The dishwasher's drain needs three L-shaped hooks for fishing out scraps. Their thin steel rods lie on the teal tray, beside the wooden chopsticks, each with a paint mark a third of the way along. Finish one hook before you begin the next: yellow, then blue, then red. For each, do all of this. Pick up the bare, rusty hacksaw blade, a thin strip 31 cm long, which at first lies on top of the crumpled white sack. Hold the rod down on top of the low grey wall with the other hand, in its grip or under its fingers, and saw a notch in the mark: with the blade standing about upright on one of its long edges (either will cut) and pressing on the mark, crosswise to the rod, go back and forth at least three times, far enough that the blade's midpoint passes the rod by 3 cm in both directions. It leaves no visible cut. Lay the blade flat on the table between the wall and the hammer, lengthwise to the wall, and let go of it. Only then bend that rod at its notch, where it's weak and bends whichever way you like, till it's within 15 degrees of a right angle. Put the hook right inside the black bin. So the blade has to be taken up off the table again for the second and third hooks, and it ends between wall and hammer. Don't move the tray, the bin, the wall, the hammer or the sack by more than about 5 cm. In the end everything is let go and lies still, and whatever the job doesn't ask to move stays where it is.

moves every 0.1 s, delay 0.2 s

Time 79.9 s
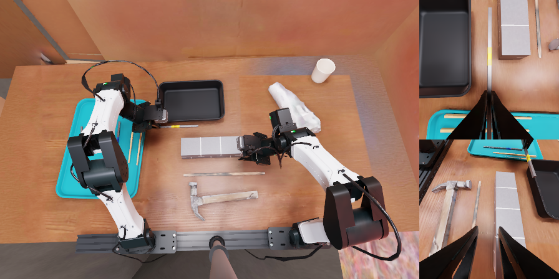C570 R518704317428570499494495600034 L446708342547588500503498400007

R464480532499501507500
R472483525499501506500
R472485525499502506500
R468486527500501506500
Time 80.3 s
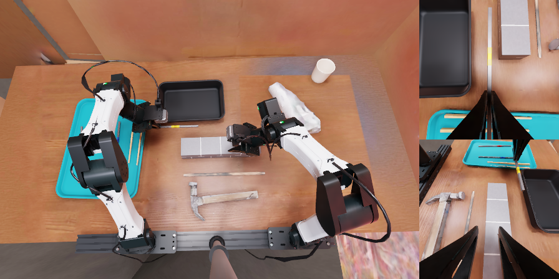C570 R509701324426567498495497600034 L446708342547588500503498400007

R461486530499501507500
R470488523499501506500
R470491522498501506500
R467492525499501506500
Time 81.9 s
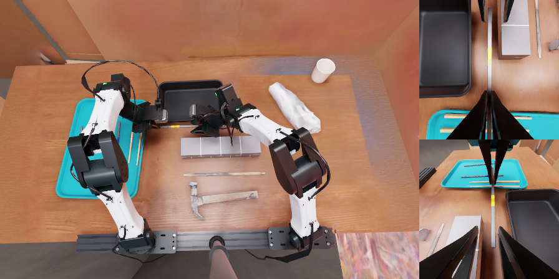C570 R477708343417556496497503600034 L446708342547588500503498400007

R495501505501499503500
R497502505
R498504504
R499503504
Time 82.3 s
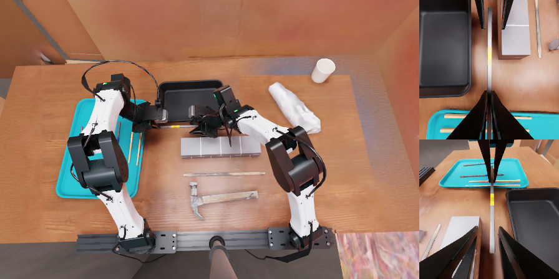C570 R475710343417555496497503600034 L446708342547588500503498400007

R499503503
R499501503
R500501503
R499500503
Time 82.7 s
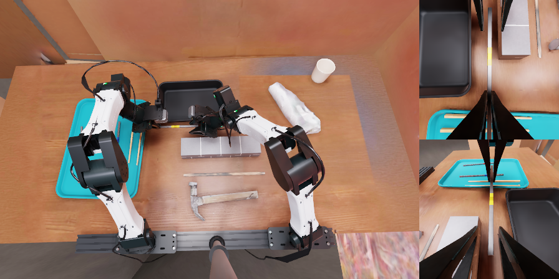C570 R475711343416555496497503600034 L446708342547588500503498400007

R499500503
R500500503
R500498503
R500497503
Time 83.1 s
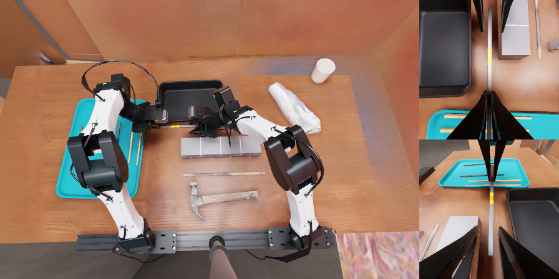C570 R475712343416554495496503600034 L446708342547588500503498400007

R500497503
R500497503
R500498502
R500498502
R499498502
R499498502501500500466
R500499501501500500466
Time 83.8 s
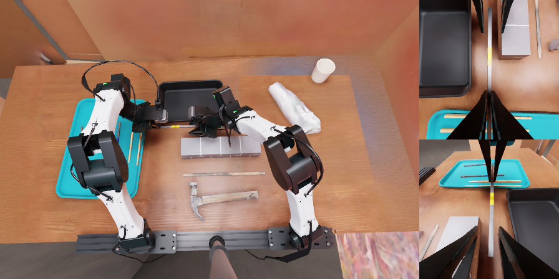C570 R475712343416554495496503600034 L446708342547588500503498400007

R500500500500500499489
R500500499500500500494
R500500499500500500494
R501500499500500500494
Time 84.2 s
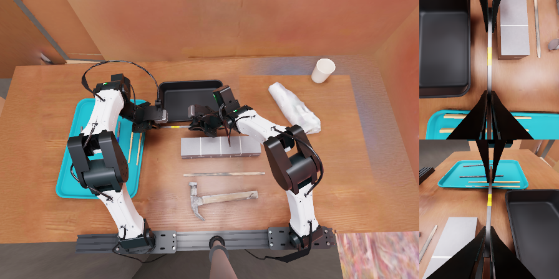C570 R474711344416554496496502600006 L446708342547588499503498400007

R501500498500504500494 L500500498501496500494
R500500496500507500494 L500500496501492500494
R501501492498515499494 L501500488499485500494
R501497487497520499494 L502496482497479500494
R500491487497525499494 L503491481498474499494
R499490489497527498494 L504489482498472499494
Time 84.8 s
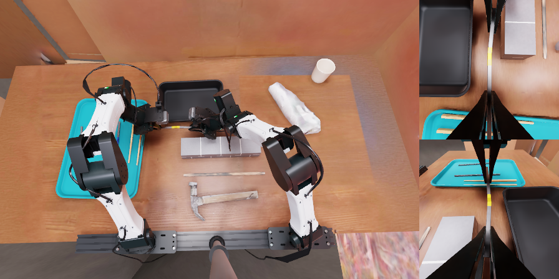C570 R474714344415553503503500600006 L446711342547588504509499400007

R498492488496528498494 L505492481497471498494
R498494488495529498494 L506494481497472498494
R498496488496529499494 L508495482497472499494
R499495490496528500494 L508494484497474499494
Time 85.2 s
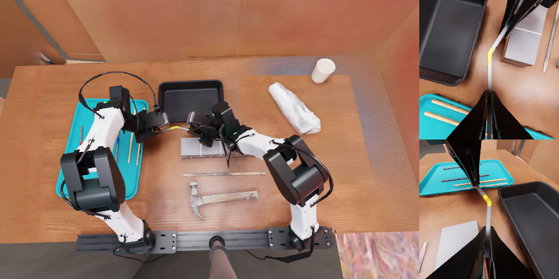C570 R473713341418553523526499596006 L446710337544588516534500406007

R502496493496523500494 L509494488498481500494
R503496494497521500494 L510495490499484500494
R503497494498520500494 L510495490500485500494
R502496492499520500494 L510495489500484500494
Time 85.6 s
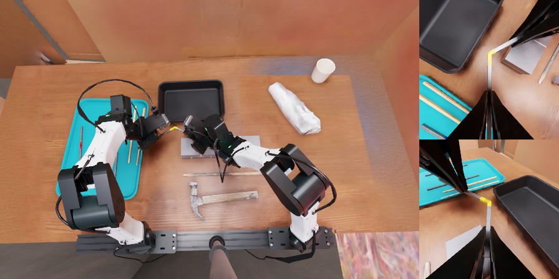C570 R471712338426554539547500588006 L447710334539589524557497418007

R503495494499516500494 L509494491501489500494
R504495494499515500494 L509494492501491500494
R504496494500515500494 L510495492502491501494
R505496495500512500494 L509495493502494501494
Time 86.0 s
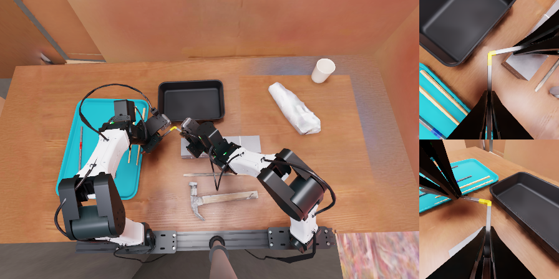C570 R470712337432555549559500581006 L449710332535589529569496428007

R506496496500509501494 L508495494502497501494
R507495496500506500494 L507495495
R507496496500505500494 L506495495
R506496496500504500494 L506495495
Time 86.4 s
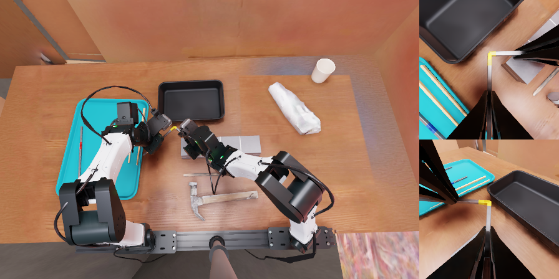C570 R469713337436555554565500576006 L449710332532589531574497433007

R507495496500504500494 L506495495
R506496498500504500494 L505495497
R504498499500503500494 L503497498
R503500500
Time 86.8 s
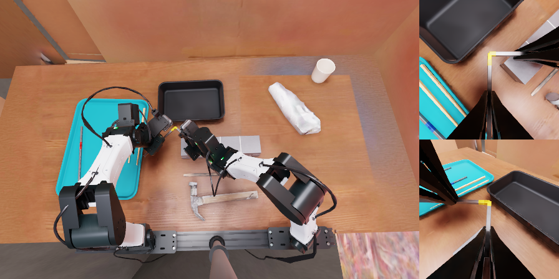C570 R470712336437555555566500575006 L450709331532589532574497433007

R502502500
R502501501
hold
R502501501
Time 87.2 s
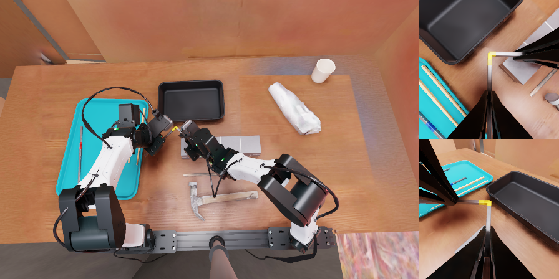C570 R471711335438555556567500574006 L451708331532589533574498433007

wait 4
R502500500500500500529
R502500499500500500529
R508495492500499500519
R512488486501497500500 L499502500
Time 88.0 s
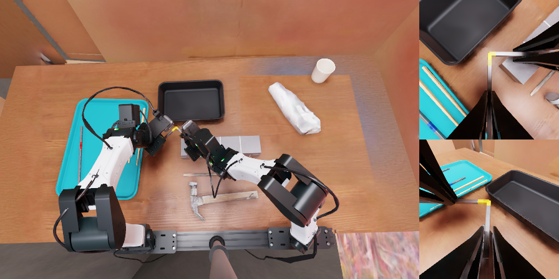C570 R471712335439555556568501573024 L451708331532589533573499432007

R519480481501492499500 L499499506498499499494
R523475480502488499500 L500495512
R521476482502486499500 L500492516499501499494
R522481481501482498500 L504489531500503499494
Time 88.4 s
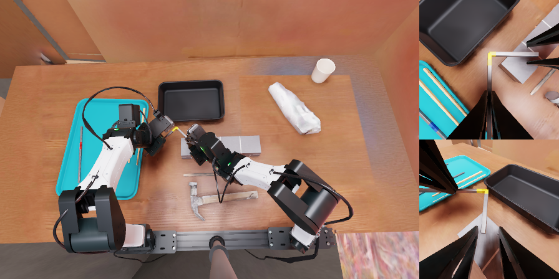C570 R478710330441558555569501573034 L451708330532589533572499431007

R524485479501479497500 L509489539500504499494
R527486478501477497500 L512490545501505499494
R526486477501475498500 L516495544500506499494
R525487477502474498500 L517500544500506499494
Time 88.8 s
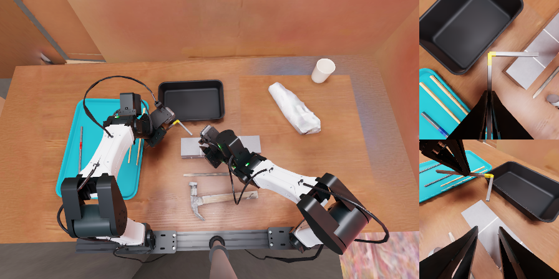C570 R490706326439563548562500579034 L452705338533589531570499429007

R525488476502473499500 L519503545500506499494
R512490482503477501500 L513504532500504498494
R512490482504477501500 L514505532500504498494
R518493479502476500500 L516507535500504499494
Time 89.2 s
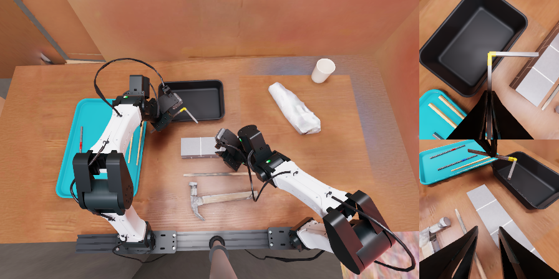C570 R503704320436568536549501587034 L458705351535589528565499424007

R527492479503476500500 L520510543500505499494
R514489486505479503500 L515510530499504499495
R512489487506477504500 L514513529499504499494
R518492485505476502500 L515514532500504499494
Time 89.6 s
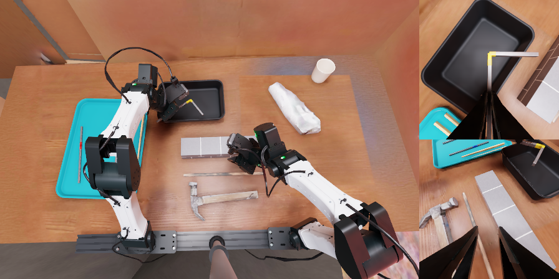C570 R513705315435573523537503593034 L462707362537589527561499420007

R525490487506475502500 L520518539500506499494
R511483497510479505500 L516516527499504499494
R509486501512478507500 L514522525499504499494
R512492499509479506500 L512523524500504499494
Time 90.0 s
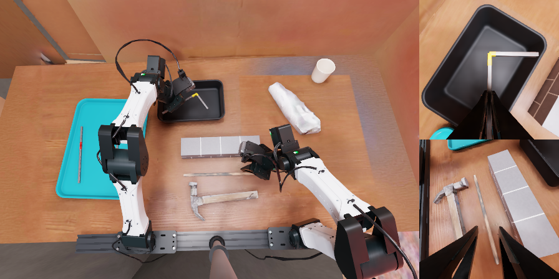C570 R524707307437577508524509597034 L467711371538589525556499417007

R516497499508479505500 L513526526500505498494
R509496503509481505500 L511524517499504499494
R503499506510484506500 L508522512499503499494
R499502508509487506500 L506517509
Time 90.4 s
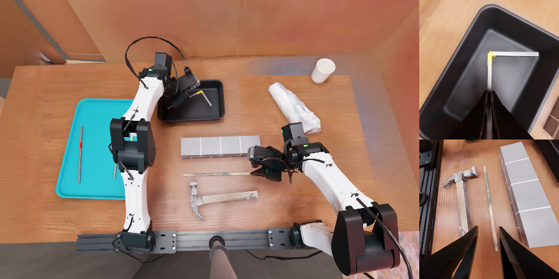C570 R531708304437577499510510599034 L470717378539589523552499415007

R498504507506490506500 L505516508
R498505505504492506500 L504516507499501499494
R498504504504493506500 L504515508
R497503504503494506500 L504514507
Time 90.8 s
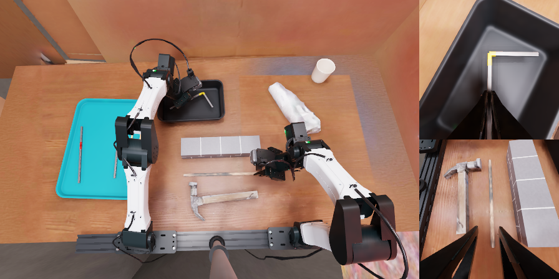C570 R533711304437578496501506600034 L472721379539589522551498414007

R495504504503495506500 L503512505
R495506504503496506500 L503511505
R495507502502497506500 L503511505
R495505500501497506500 L503511504
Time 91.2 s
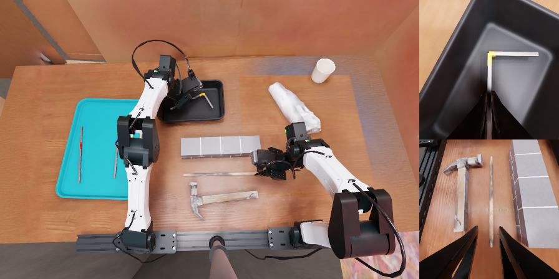C570 R534713305437578495498504600034 L472724380539589521550498413007

R494502501501497506500 L503510504
R494500502501497506500 L503510503
R494500502501497506500 L502510503
R494500502501497506500 L502510503
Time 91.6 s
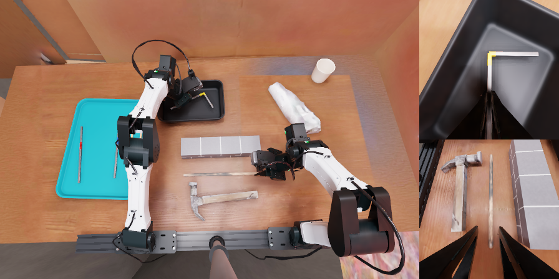C570 R534714305437578496498504600034 L472724381540589522550499413007

R494499502501497506500 L502507503
R495498501501498505500 L502502503
R496497502501498504500 L501498503
R498498501501499503500 L501497502
